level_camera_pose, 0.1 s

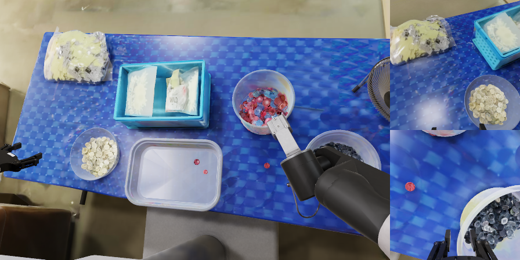R 112 814 79, 16 99 6, 91 -17 37, 31. L -619 693 151, 24 82 52, 90 1 -43, 70. Camera 869, -21 94 25, 98 22 0
R528703270516599506591483537031 L345673288524582552590501457070

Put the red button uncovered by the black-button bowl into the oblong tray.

R526695270516599506592483536032
